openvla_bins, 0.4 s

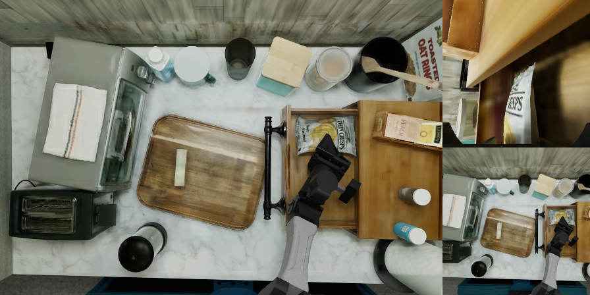R 312 -15 968, 58 -68 44, 0 54 84, 54. Camera 1059, -1 -4 -100

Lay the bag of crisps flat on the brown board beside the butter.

126 127 128 128 128 128 192
